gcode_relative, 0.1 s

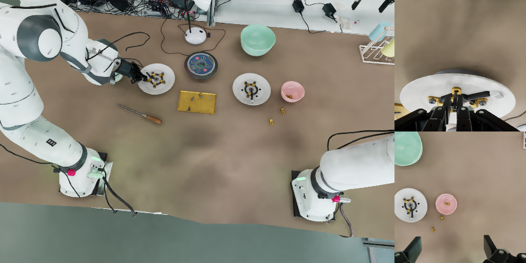R 521 -539 510, -2 0 -100, -3 -100 0, 88. L 480 326 61, 17 -59 -79, 95 30 -2, 12. Camera -230 -12 1044, 40 3 -92, 9 -100 1

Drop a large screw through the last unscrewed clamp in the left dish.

T2 G91 G1 X0.0 Y0.0 Z0.0 A0.0 B0.0 C0.0 S0.3
